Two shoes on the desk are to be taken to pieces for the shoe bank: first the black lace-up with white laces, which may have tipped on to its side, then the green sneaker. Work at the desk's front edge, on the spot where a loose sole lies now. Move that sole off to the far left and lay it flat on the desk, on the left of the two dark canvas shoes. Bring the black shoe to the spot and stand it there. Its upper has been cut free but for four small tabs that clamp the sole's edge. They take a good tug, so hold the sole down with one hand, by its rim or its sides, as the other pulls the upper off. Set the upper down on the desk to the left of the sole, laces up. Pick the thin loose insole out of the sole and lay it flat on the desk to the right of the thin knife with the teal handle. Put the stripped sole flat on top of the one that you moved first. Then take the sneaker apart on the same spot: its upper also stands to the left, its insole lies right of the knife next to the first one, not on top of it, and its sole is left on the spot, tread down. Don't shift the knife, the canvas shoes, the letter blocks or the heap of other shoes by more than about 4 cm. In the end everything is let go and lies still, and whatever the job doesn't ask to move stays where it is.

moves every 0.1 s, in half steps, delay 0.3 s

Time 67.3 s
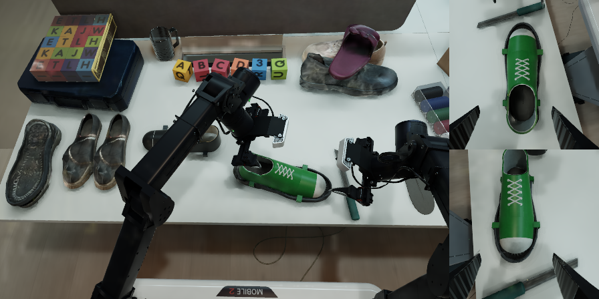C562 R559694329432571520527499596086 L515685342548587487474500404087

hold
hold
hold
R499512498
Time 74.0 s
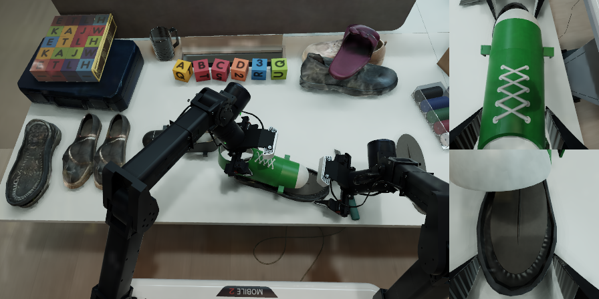C562 R552715328431571518525499597087 L507694339546588485477496403071

R518492497 L374492494504488498490
R522466495499500492500 L378496492504490498490
R522438500498500486500 L377502491504490498490
R507416506497500473500 L380522487502490499490
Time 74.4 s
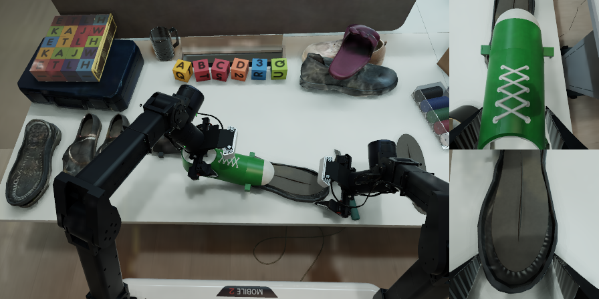C562 R553716328431571517524501597087 L483692338547588491486497401071

R495412504493500462500 L384536487502490499490
R476432506486502452500 L416556492502494499490
R471458508483506444500 L446566496
R469480509484508446500 L480566498
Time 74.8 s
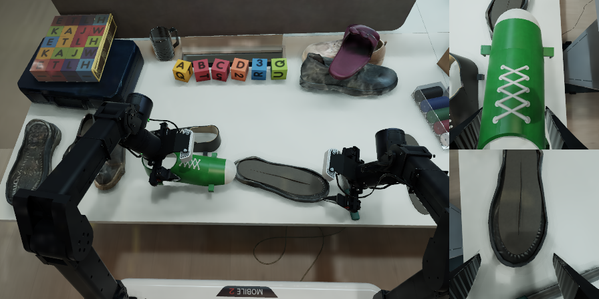C562 R555704328441579515523499597087 L458694336549587496496498400071

R474490511488508451500 L496564500
R484496509492508464500 L503548501
R492496508496508476500 L503532501
R501496508499506487500 L503516501
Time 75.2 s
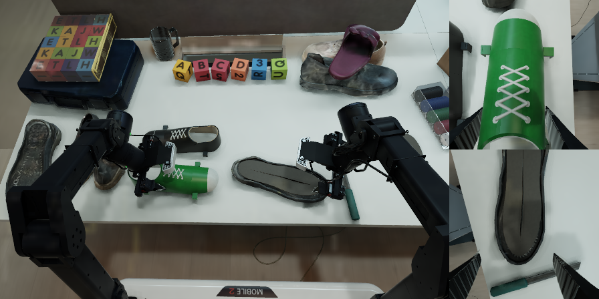C562 R548695329470595506522500598087 L449706335549587498498499400071

R503494507502504495500 L502508499
R500494506 L503504497497498499518
R501494508 L502502495497498499518
R501494508 L500504496498500501514
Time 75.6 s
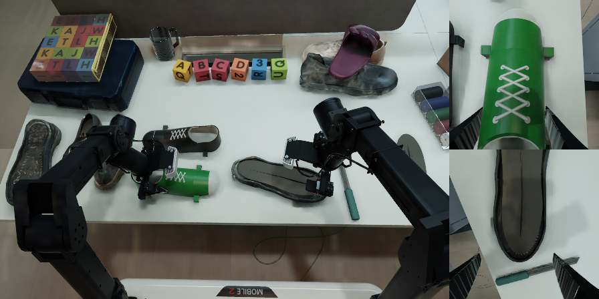C562 R546695330484599503524502597087 L449711335549587499497500400071

R501496508 L498506494
R500496506 L498504496
R500496506 L497504497
R500498504 L495504498
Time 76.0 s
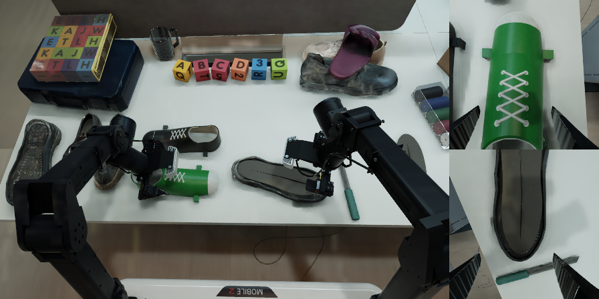C562 R546695330484599503525501597087 L449711335550586499497500400087

L493492499
L492480501
L487458501
L482440499
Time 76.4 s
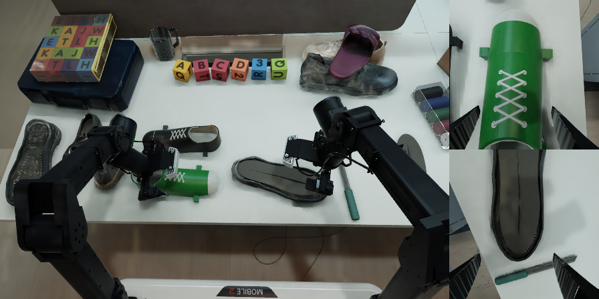C562 R546695331484599504525500597087 L449711335549587498497499400087

L480420498
L481408495
L484410494
L488416492
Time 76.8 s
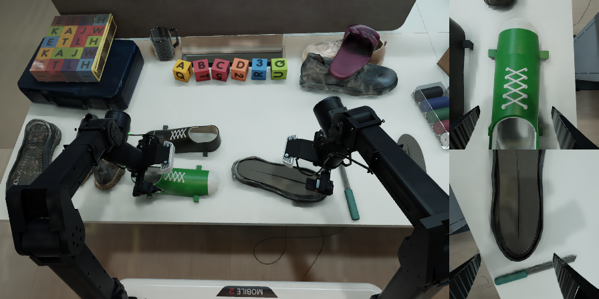C562 R546695331484599504525500597087 L447703336549587498498499400087

L492442490
L494462492
L497482493
L498492496
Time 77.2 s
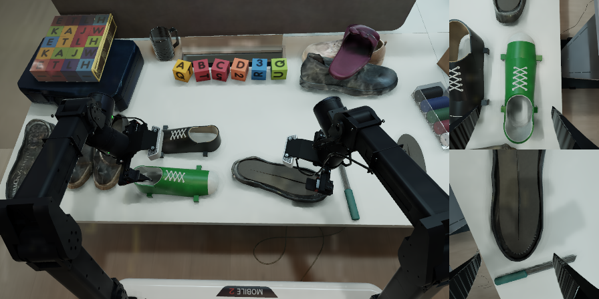C562 R546695331484599504525500597087 L444687336549587499498500400087

L499496498
hold
hold
hold
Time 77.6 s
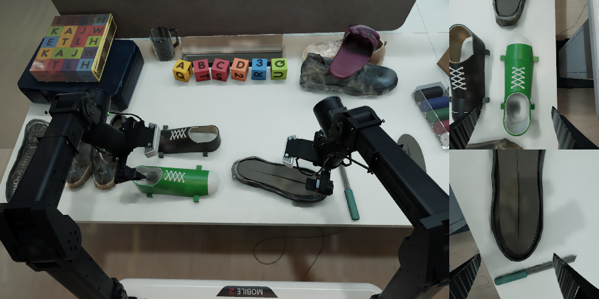C562 R546695331484599504525500597087 L444683336549587498498499400087

hold
R496510500498500496500 L496500495500490500500
R493520499499500492500 L494500490500482500500
R482548499499502481500 L490498487500472500500
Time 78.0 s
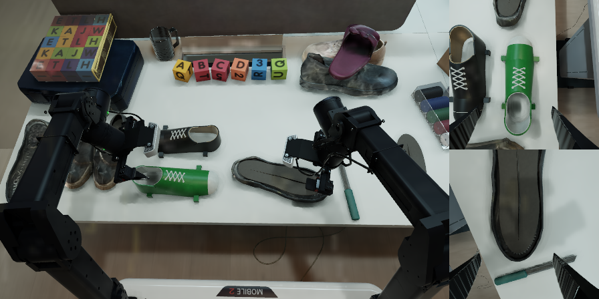C562 R546695331484599504525500597087 L444683336549587498498499400087

R478570498497504473500 L488498486500464500500
R480572500497504477500 L485500480499452503500
R490560502498504484500 L482500477499444503500
R497546503501502491500 L479500476499440503500
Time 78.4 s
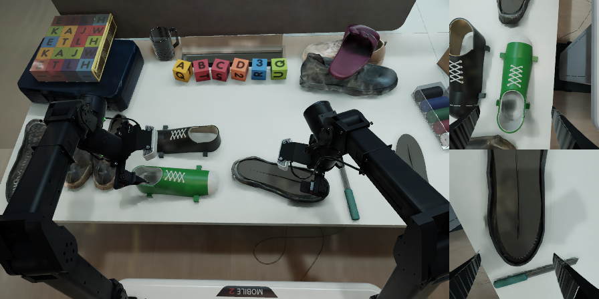C562 R544700331492600504525498597087 L442683333549587503509498400087

R500540500 L479500476499438503500
R500532500 L477500477499436503500
R498530501 L476500478499436503500
R499520498 L476500478499436503500
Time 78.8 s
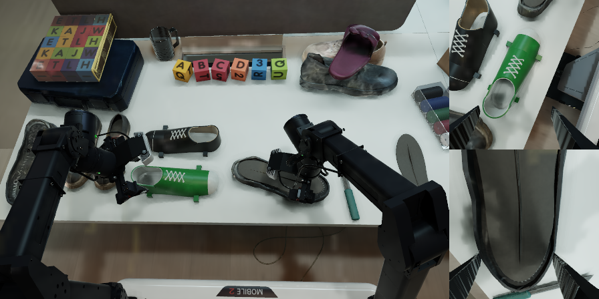C562 R541711331501600503526497596087 L439683327543589518542498409087

R498516501 L477502475498436501500
R498516501498500501472 L475502476498436501500
R498516501498500501472 L477500475499436503500
R499516492496500500485 L475500476499436503500
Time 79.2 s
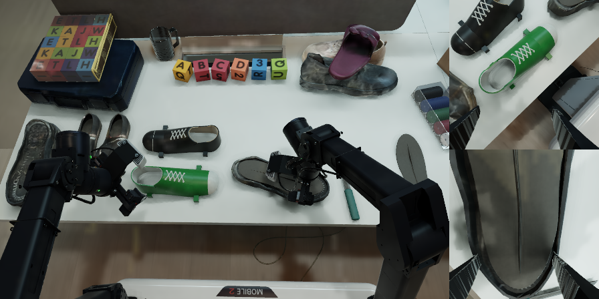C562 R542713331501600504526496596087 L434683320530590531574499432087

R497516488494498500492 L475500476499436503500
R497514488494498500492 L478502479499444503500
R497514488494498500492 L479502481499452503500
R497502488494498500490 L483502485498462501500
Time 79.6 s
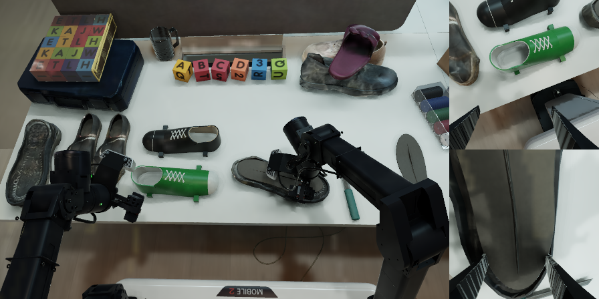C562 R542713332502600506527493596068 L429683314514591539594500465087

R497488488494498500490 L486502488498470501500
R497462488494498500490 L491502495501482502500
R499436492 L494502500501490502500
R499438498 L497502503
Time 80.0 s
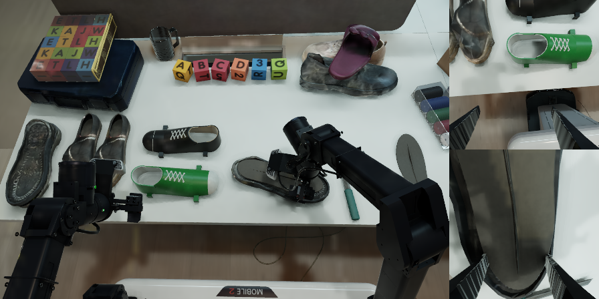C562 R542713332502600506527494596068 L426683310503592540600501492087

R498450496 L497502503
R500474496 L497502503
R499486498 L497502503
R500492500 L498500505
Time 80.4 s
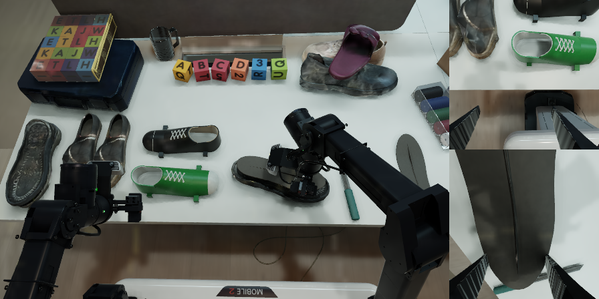C562 R542704331502600503526496596068 L426683309500592540600501497087

R498492501 L500500504
R498492501 L500498504
R498492501
R498492501
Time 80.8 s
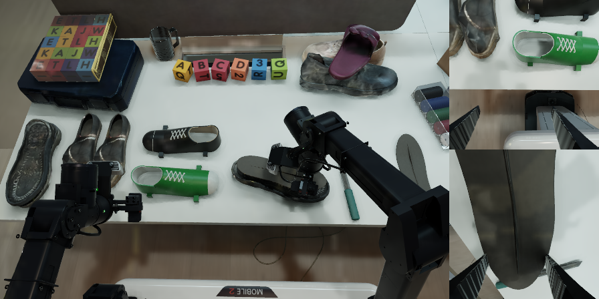C562 R542703331502600502526497596068 L426683309499592540600502498087

R500496500
hold
hold
hold
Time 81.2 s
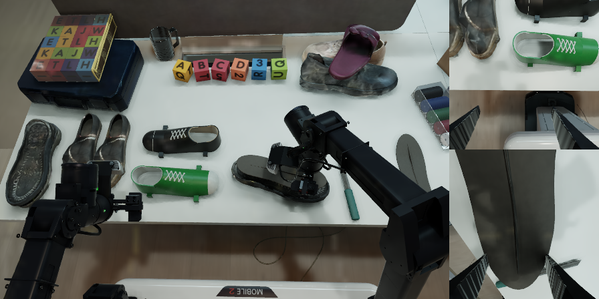C562 R542702331502600503526497596068 L426683309499592540600502498087

R508498499500506500490
R514496498500512500490
R537494495500528500490
R553492493497540499490
R571490494499552498490
R577490492499558498490
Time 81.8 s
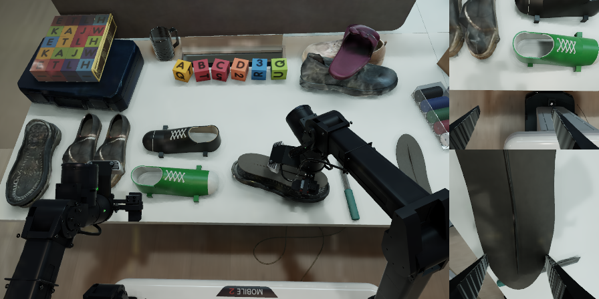C562 R543701331502600503531496595068 L426683309499592540600502498087

R580494490500560500490
R579498491500562500490
R579502491499562498490
R577502492500560500490
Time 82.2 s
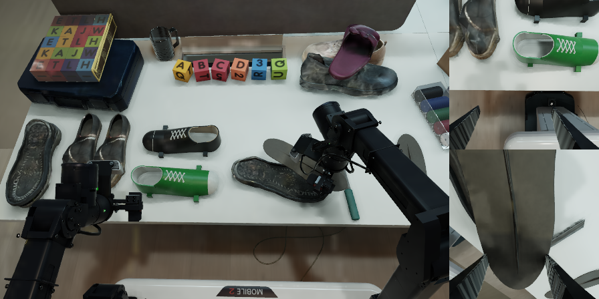C562 R556698329503600502560496580068 L426683309499592540600502498087

R579506491500560500490
R578510494500560500490
R578524494500562500490
R578534494500562500490
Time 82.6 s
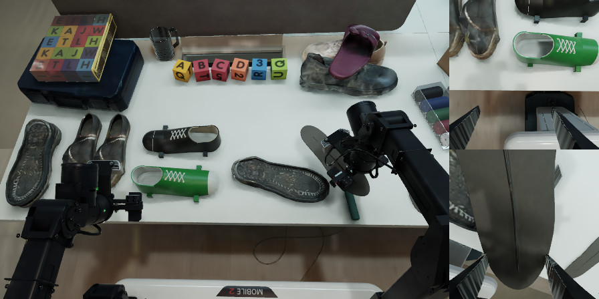C562 R572698328504600501586496551068 L426683309499592540600502498087

R573548493500558500490
R570560497500554500490
R543566499499534498490
R516566502499516498490
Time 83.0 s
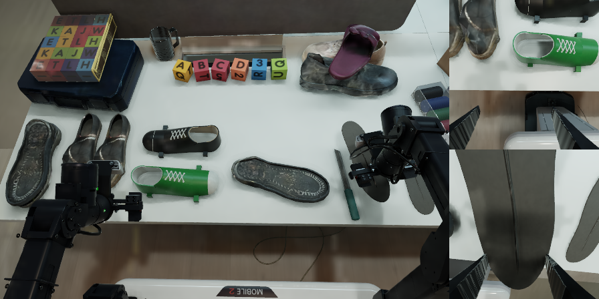C562 R587702326504600499599496514068 L426683309499592540600502498087

R503550503
R503536503
R503520503
R503512501
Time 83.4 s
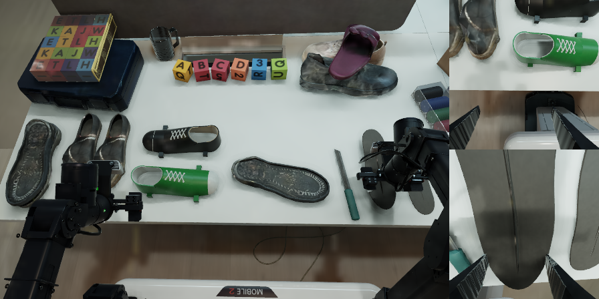C562 R593714325503600498600497495068 L426683309499592540600502498087

R503506501500500500520
R502506499500500500520
R502506499500500500513
R503506497
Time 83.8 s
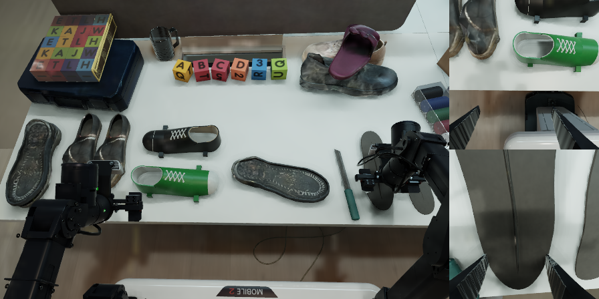C562 R593716325504600499600496495071 L426683309499592540600502498087

R504504498
hold
hold
R502490499
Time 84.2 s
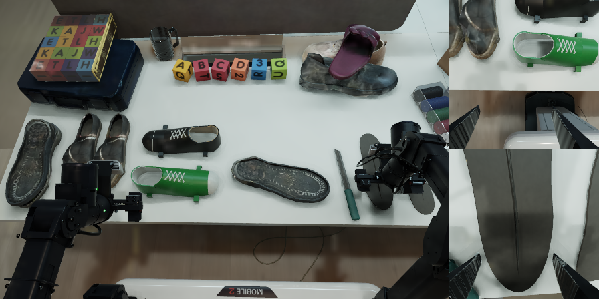C562 R593717325503600499600497495086 L426683309499592540600502498087

R502476499
R500440500
R500410500
R488388481508500499500
R473382457515498500500
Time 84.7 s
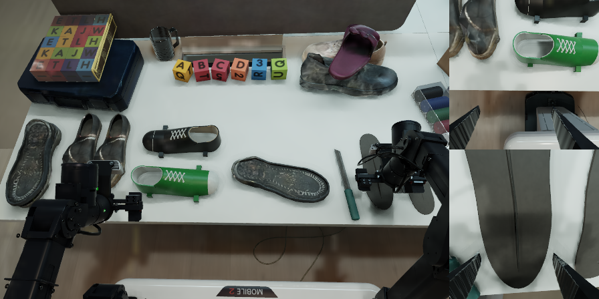C562 R593714325503600498600497494086 L426683309499592540600502498087

R448402428531496502500
R432428414545494503500
R433448417545496503500
R443454435545498503500
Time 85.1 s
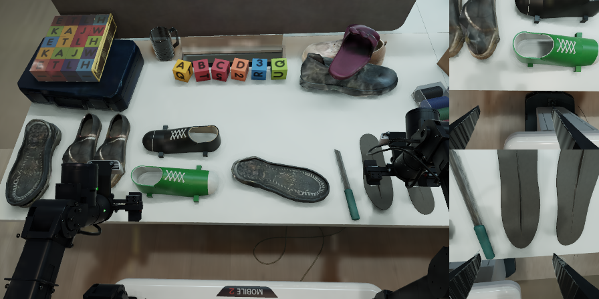C562 R591694321505600508600496495086 L426683309499592540600502498087

R461468458531500502500
R477480475520500502500
R492492490509502501500
R497496499
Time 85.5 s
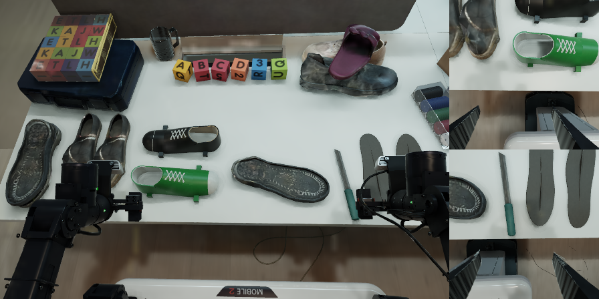C562 R578683305502594535600498499086 L426683309499592540600502498087

hold
hold
hold
hold
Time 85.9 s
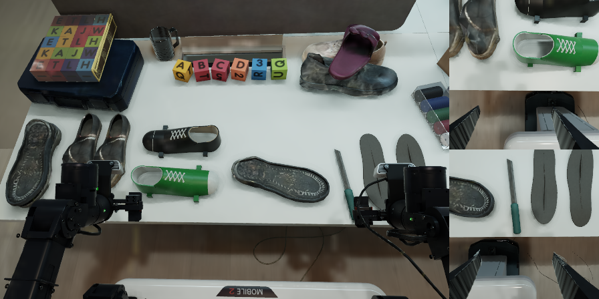C562 R576682302501591540600499499086 L426683309499592540600502498087

hold
hold
hold
hold
hold
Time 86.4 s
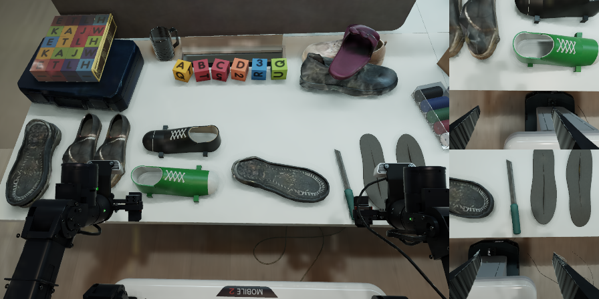C562 R576682302502591541600499498086 L426683309499592540600502498087

hold
hold
hold
hold
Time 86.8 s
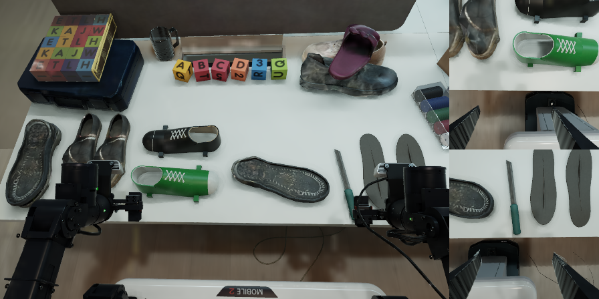C562 R576682303502591541600499498086 L426683309499592540600502498087

hold
hold
hold
hold
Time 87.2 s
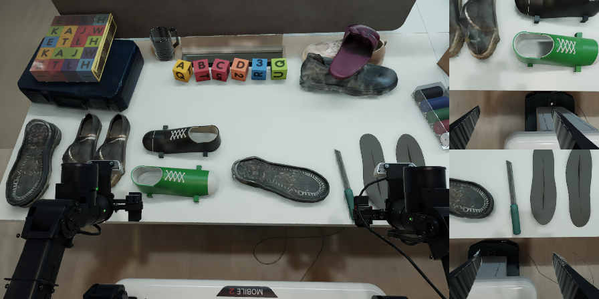C562 R576682303502591541600499498086 L426683309499592540600502498087

hold
hold
hold
hold
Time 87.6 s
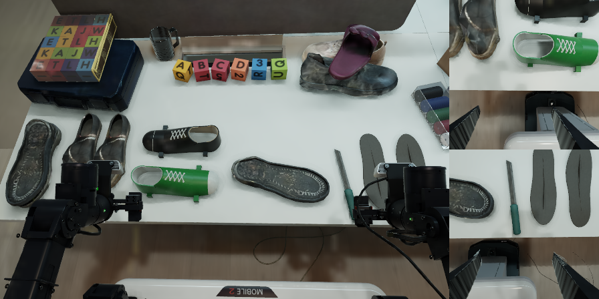C562 R576682303502591541600499498086 L426683309499592540600502498087

done
